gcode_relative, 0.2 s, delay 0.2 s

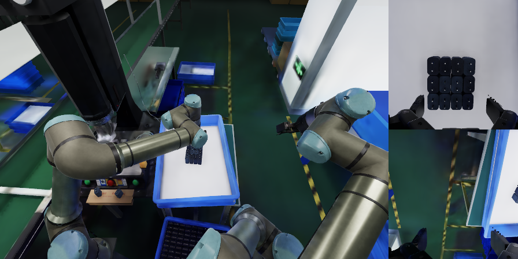R 376 -438 444, 47 2 -88, -1 100 2, 88. L 535 -46 169, 1 1 -100, 9 100 1, 87. Camera -115 -68 997, 67 2 -74, 1 -100 -1

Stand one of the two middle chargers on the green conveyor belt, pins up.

T2 G91 G1 X-0.1 Y-0.3 Z-0.5 A0.0 B-0.1 C0.2 S83.6
